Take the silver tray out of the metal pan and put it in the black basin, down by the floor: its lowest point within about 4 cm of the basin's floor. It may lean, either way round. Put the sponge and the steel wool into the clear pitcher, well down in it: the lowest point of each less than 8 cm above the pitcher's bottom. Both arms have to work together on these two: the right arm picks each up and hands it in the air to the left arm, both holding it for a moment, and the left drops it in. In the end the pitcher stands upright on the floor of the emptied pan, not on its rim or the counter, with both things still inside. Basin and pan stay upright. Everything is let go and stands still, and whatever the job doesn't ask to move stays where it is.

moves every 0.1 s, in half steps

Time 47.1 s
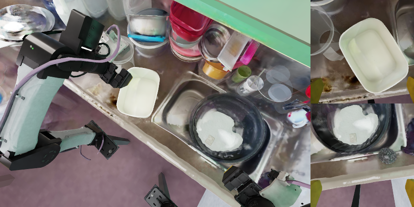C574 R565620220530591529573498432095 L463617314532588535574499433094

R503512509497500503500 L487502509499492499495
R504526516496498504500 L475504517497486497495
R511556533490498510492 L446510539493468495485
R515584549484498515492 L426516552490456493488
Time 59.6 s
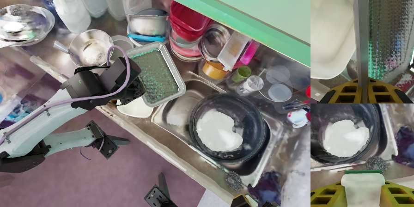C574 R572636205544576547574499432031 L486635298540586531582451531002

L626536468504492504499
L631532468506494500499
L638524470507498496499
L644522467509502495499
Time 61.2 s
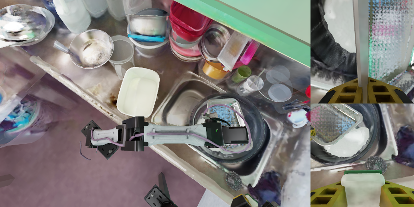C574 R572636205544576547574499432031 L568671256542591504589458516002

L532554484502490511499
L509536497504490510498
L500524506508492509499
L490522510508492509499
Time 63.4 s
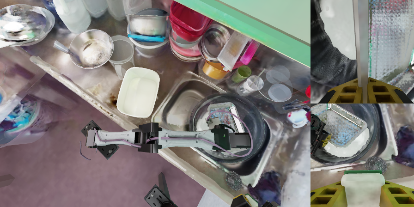C574 R572636205544576547574499432031 L573687255533594508592466519002

L484646480493504528499
L474618481492504524499
L488584481492504512499
L492550486493502507498
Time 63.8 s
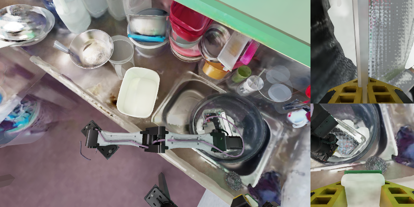C574 R572636205544576547574499432031 L571705253523597506595476518002

L496540490494502503498
L495540491494502503498
L492538491494502505499
L492530491494502505498
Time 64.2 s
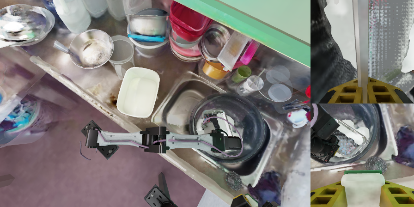C574 R572636205544576547574499432031 L572707253524597506595475518002

L492530491494502505498
L490530493494502505498
L490530493495502507498
L490530493495502507517
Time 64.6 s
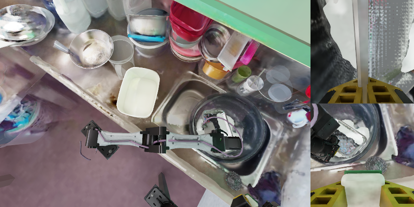C574 R572636205544576547574499432031 L572707253525597506595475519003

L489530494495502507517
L486528494495502507513
L486518494495502507500
L492486497
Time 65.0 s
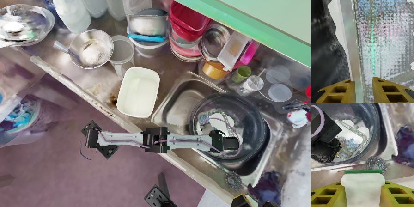C574 R572636205544576547574499432031 L570712252521598505596478519017

L497456497
L487414498502504496500
L480374499503506492500
R491500514500502508490 L466324502511514482500
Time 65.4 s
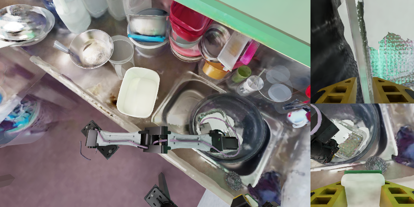C574 R572636205544576547574499432031 L568711252519598505596480518017

R483500526499504514490 L462290503519520471500
R463500554497508530490 L456286511525524463500
R446494574497514541490 L454296515530526459500
R430488595495522556490 L441320525530526461500
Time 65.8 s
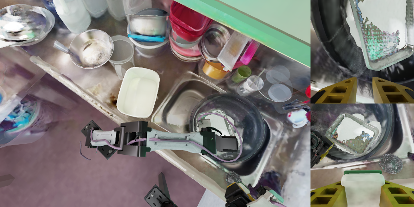C574 R568637213535581547575506434030 L558682253531595510595469507017

R420490602493530566490 L428338537531524466500
R411498604490536575490 L413352551531524469500
R406502601487540580490 L404358559531522469500
R404500603486540582490 L397364568529522470517
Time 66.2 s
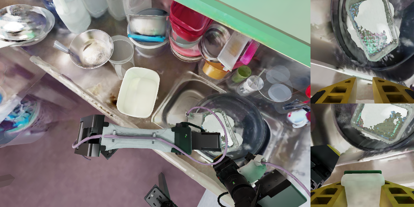C574 R555637234509590542565527429031 L543661257545588515589456490017

R403494604486540582490 L394370577529520470517
R397492609488538582490 L391376577529520470515
R394490612490536583490 L387382572529520473507
R392486613490534583490 L387388566526522476500
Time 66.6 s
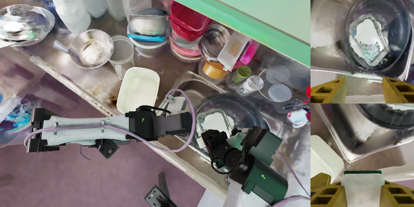C574 R540638256477590537537544418030 L523641271560577522580444476040

R394484618490532586490 L387392558525524477500
R394480618490528583490 L396412547522524482500
R395480616490526583490 L404430535519524488500
R404478603491524576490 L427454518514522495500
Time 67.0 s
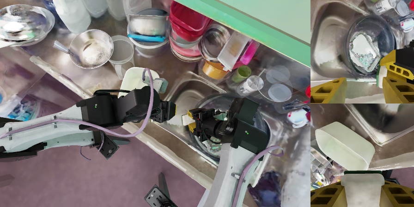C574 R526638275450578538509548413031 L508625282571566526570438465040

R417474590493522566490 L445474508510520499500
R437472570497516552490 L466490493507518502500
R453470555499512540490 L479496489503514500500
R469474534500508527490 L486496488501510499500
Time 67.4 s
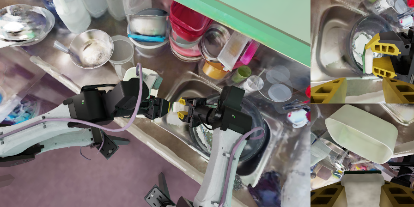C574 R518637286436565541490546412031 L504623283572566523568440459040

R479480519501504518490 L488494490
R485482511501500513490 L488494492
R486486505500498508490 L488494492
R487488504498498507490 L489494494
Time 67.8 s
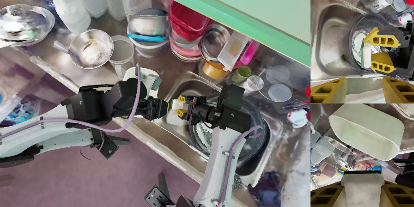C574 R518636287435563543487546412031 L503623282572565522567440458040

R487490504498498507490 L493496498
R487492501498498507490
R489496497
R494500497
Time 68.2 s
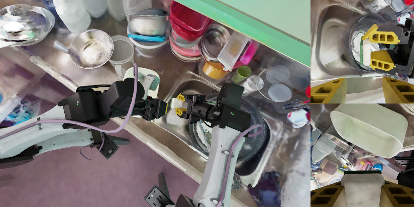C574 R517635288433561543486547413031 L502622282573565522567439457040

hold
hold
hold
hold
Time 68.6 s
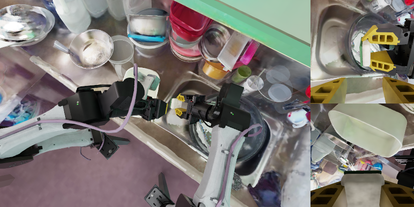C574 R516635288432560542486546412031 L502622282573565522567439457040

hold
L511510503
L524518508
L545530513
L564538519
L566534521
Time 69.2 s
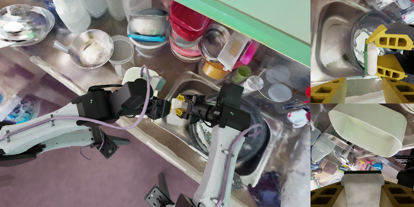C574 R516635288432560542486546412031 L505628283571567521569441458040

L560524518503500494500
L549506512503500492500
L542498510505500490500
L532498508503498492500
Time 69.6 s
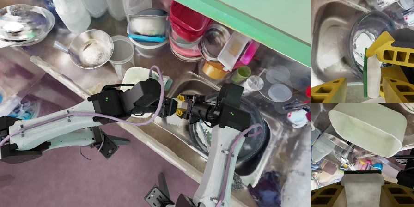C574 R516635288432560542486546412031 L512632286571567521569441458040

L528498507503498492500
L521500505503498494460
L517500503502498496460
L514498503502498496481
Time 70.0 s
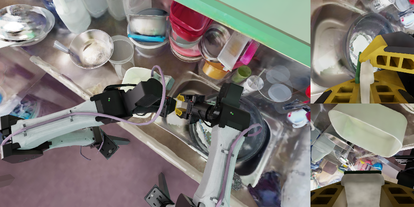C574 R516635288432560542486546412031 L514632286573565521567439457007

L511502503501498499493
L511502503501498499493
L511502503503498500493
L510502505
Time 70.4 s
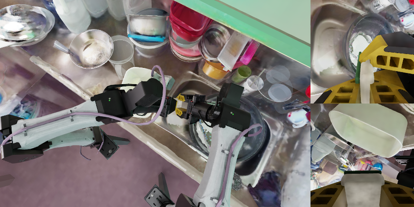C574 R517635288433560543486546412031 L514632286573565521567439457007

L507502505
R496498498 L504502504
R493498498 L501500504
R493498498 L501502504
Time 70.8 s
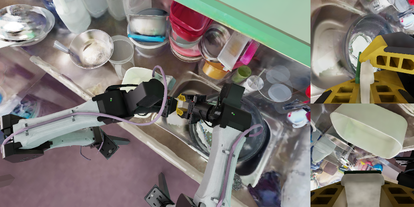C574 R517635288433561543486546413030 L515632286573565522567439457007

R493498498
R492498497
R492496497
R492496497
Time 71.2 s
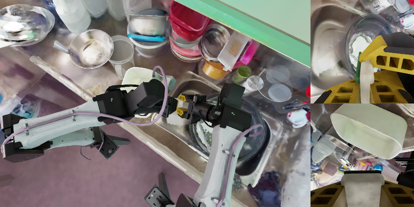C574 R518635289434561543486546413030 L515632286573565522567439457007

R492496497
R492496497
R492496497499498501536
R492496497499498501536
R494496497499498501530
R513500502 L499488493499504496493
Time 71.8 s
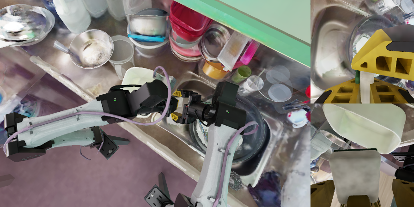C574 R513635288430560539488544411065 L515635288570567524570442458007

R535492497504506496500 L496482490497504494493
R546484490504506496500 L498482489497506494493
R565480467502502490500 L485472487497506494493
R577480448501496486500 L471464486499504496493
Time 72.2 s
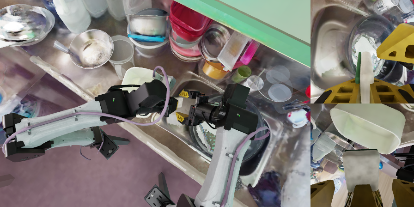C574 R519630285433560543486546412065 L515633287571566523569441458007

R591514419494490476508 L442462511498502504493
R597554396484484468508 L419464537499498514493
R601586379479482460510 L399482577498494527493
R601594371479478454506 L388502593497496538493
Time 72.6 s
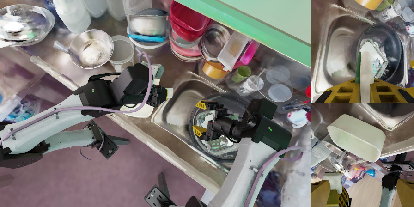C574 R533632274439568541491546411075 L505626294569567527572442461007

R601592365479474451509 L382520602494500546493
R603576367482472448506 L383534600491504552493
R604568365481468450509 L385540596488506552493
R604570365476464451506 L385538593488506552493
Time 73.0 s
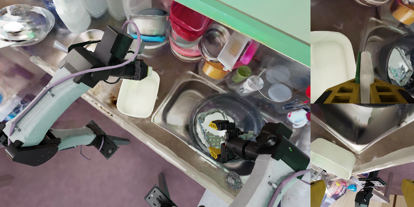C574 R551646254453583529508536407087 L484625318549581534587460469007

R604574362475464452508 L385530593488506549493
R603576361473466454506 L386526595488506549493
R607576363476468451500 L383528597488504549493
R614572367479468448500 L380530597488502549493
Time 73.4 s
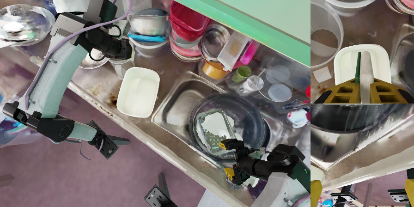C574 R566657234466593515523524406094 L467626338530589534594478473007

R615568371479468448500 L391530585487502545493
R618566374479468448500 L401528573487500542493
R607558389481470453500 L426526547486502535493
R597552402480472455500 L442524529486502526493
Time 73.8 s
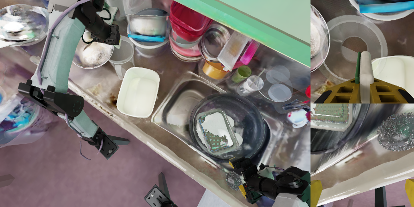C574 R581667217483598506535511407094 L454626352514593534597494475007

R578536425484476463500 L463524507487502518493
R560526441486480470500 L476522495487502512493
R541512462488484478500 L486522491487502509493
R527506473491490484500 L490520495490502507493
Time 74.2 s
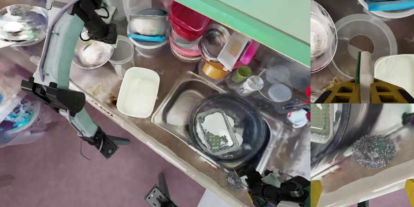C574 R588671210494600502543504410094 L451626353511594532597498474007

R515502478492492488500 L492522497490500507493
R508502479492496491500 L492524497490500507493
R505502479492496494500 L493520498491500505493
R505502479492498494500 L496514498494500503493
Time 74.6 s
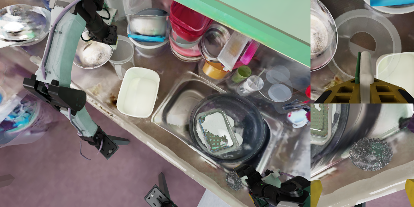C574 R589671210496600501545502411094 L450629353508595529597499474007

R505502482493498495500 L497504497
R505500487496500496500
R502500493
hold
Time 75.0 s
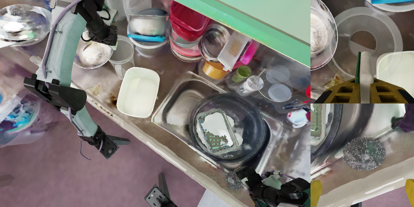C574 R590671208498600498545499411094 L450629353508596528597500474007

hold
hold
hold
R497514500 L501510504
R496528498 L501522507
